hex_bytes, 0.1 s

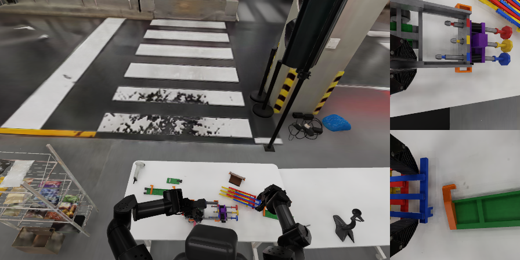R 488 1359 590, -23 97 9, -38 -1 -92, 69. L 78 1311 476, 51 86 -1, -2 0 -100, 12. Camera 1398, 2 72 69, 100 -3 0

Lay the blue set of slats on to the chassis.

7EA8057A0800800800B98800800800800800800FFF
